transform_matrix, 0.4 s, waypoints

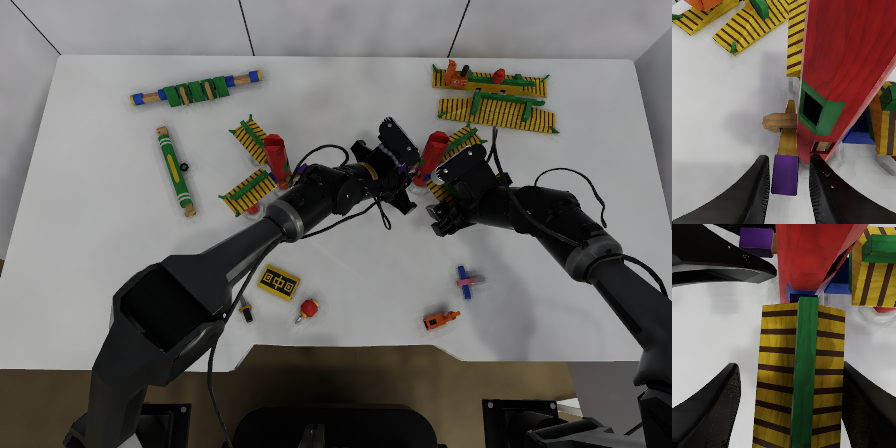R 370 -187 68, 38 29 -88, 60 -80 0, 57. L 428 -119 57, 42 -59 -69, -81 -58 0, 24. Camera 121 4 750, 29 0 -96, 0 -100 0
right matrix: 0.698 0.604 0.384 0.370 0.529 -0.797 0.291 -0.187 0.482 0.000 -0.876 0.068; gripper: 0.057
left matrix: 0.404 -0.813 0.420 0.428 -0.560 -0.582 -0.590 -0.119 0.724 0.003 -0.690 0.057; gripper: 0.024

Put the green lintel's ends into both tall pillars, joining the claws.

right matrix: 0.697 0.587 0.411 0.347 0.511 -0.809 0.290 -0.208 0.503 0.008 -0.864 0.128
left matrix: 0.438 -0.793 0.423 0.405 -0.554 -0.609 -0.567 -0.084 0.708 0.014 -0.706 0.110; gripper: 0.028
